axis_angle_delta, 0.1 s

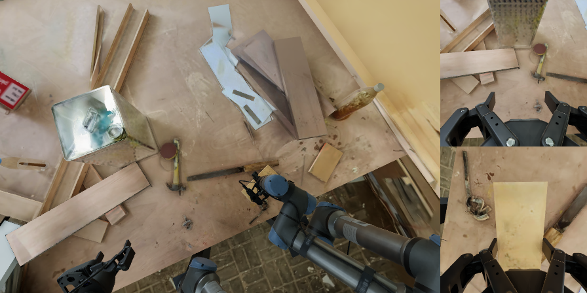R 345 -219 94, 0 0 -100, 94 35 -1, 76. L 380 364 415, 48 -2 -88, -2 -100 1, 88. Camera 439 -38 1083, 17 -7 -98, -40 -92 0

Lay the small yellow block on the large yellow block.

right position: 1.4 -7.2 0.2; rotation: -0.02 0.02 1.00 2.5; gripper: 5.3
